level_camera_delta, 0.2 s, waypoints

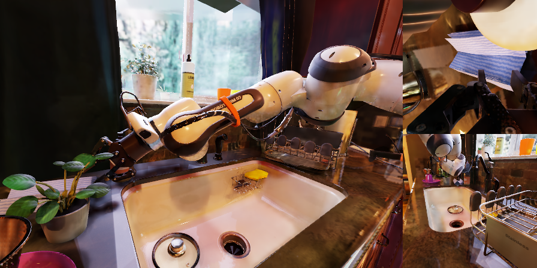R -284 219 411, -77 60 -22, 59 80 11, 37. Camera 281, 1 20 98, 100 -7 0

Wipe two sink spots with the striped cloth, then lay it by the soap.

R523470508500500499508
